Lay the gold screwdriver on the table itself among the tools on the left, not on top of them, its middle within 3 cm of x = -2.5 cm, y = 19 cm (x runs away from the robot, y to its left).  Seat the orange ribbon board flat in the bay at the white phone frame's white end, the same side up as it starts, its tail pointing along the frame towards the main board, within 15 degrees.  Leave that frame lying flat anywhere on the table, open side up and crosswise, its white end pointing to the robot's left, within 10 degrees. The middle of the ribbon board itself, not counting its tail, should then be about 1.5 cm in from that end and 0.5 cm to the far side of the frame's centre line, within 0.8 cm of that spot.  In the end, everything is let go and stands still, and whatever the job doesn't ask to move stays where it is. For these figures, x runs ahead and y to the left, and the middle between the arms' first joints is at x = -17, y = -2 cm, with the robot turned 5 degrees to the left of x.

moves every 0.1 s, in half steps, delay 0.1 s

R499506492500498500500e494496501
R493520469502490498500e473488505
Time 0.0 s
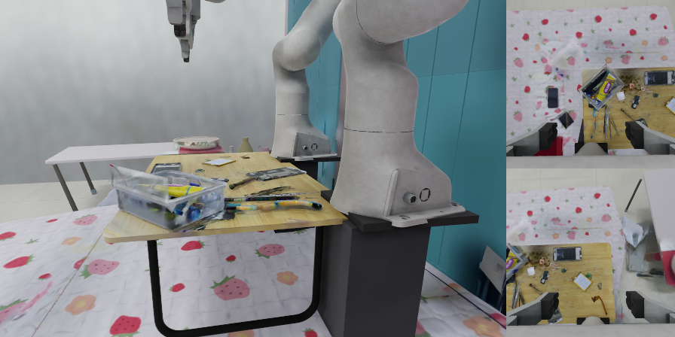C514 R450472487495600498484501599078e567390507 L473477364500600501484499599078e586390383

R490546432503480494500e441476507
R489578386505468491500e399464505
R495616345508456487500e358456492
R513648314510448483500e324454470
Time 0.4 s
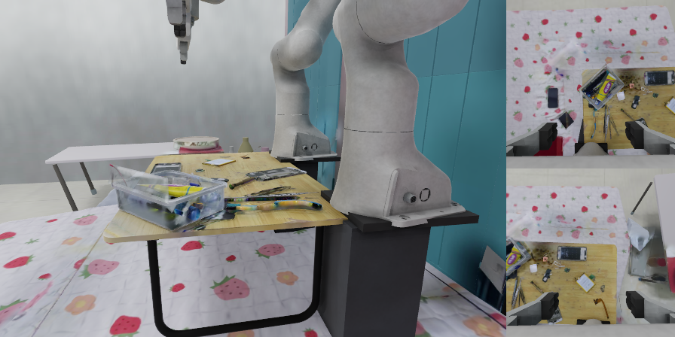C514 R450476478496600499473500596078e561389508 L473477364500600501484499599078e586390383

R539672295512444481500e304462440
R533634351510460485500e347474442
R555640351512458485500e350488419
R579646352512452485500e359502395
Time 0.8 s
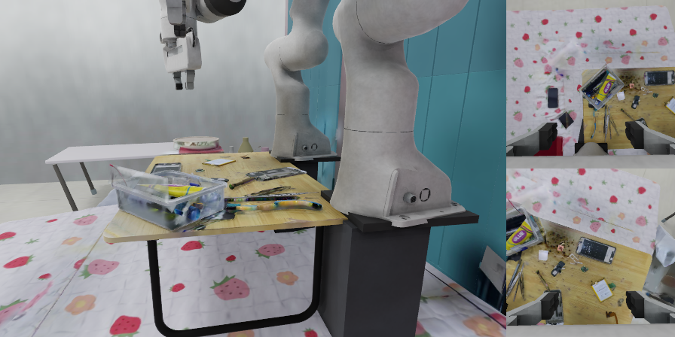C514 R456497451503600503449499586078e540384503 L473477364500600501484499599078e586390383

R615664340512444485500e364518370
R644678345514442485500e376532347
R607636393509460489500e407530379
R606626417509464489500e425538379
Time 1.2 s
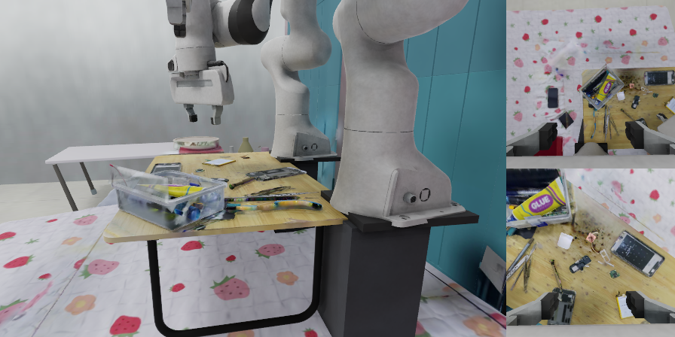C514 R474518429507599509427499568078e525385489 L473477364500600501484499599078e586390383

R596612438509468491500e446542387
R592600452509470493500e463542397
R572580466506476497500e473536416
R538554480504486498500e482526444
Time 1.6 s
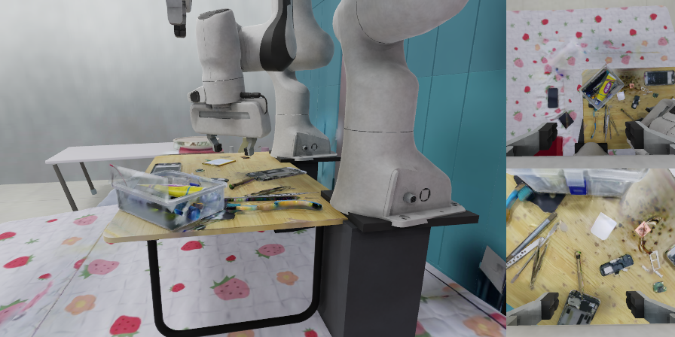C514 R491533420510598515416501555078e517389475 L473477364500600501484499599078e586390383

R509532489
R494516495
R490510497
R494510497
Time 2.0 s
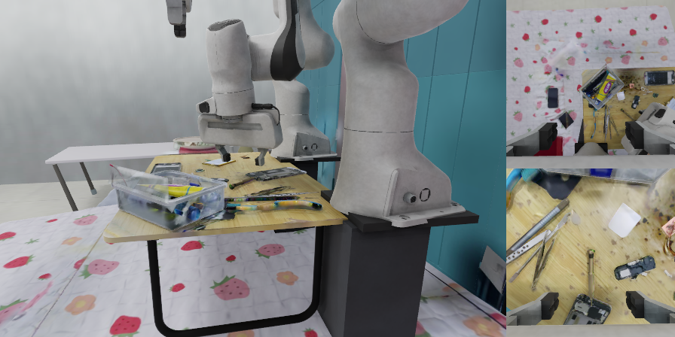C514 R494537418511598516414501552078e516391470 L473477364500600501484499599078e586390383

R496512498
R498512498
R500510498
R500508498
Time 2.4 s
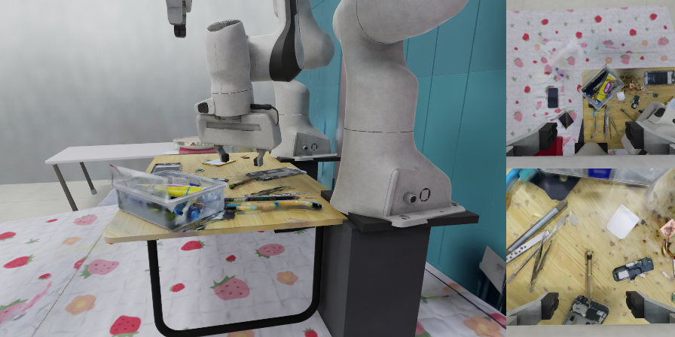C514 R494537418510598516414500551078e516391469 L473477364500600501484499599078e586390383

R500506498
hold
hold
hold
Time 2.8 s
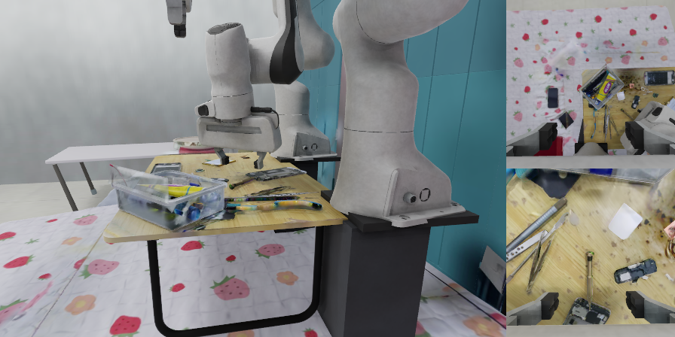C514 R494539418510598517414500551078e515392468 L473477364500600501484499599078e586390383

hold
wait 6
R495512489500502500464
R492526481500502500464
R490532479500502500481
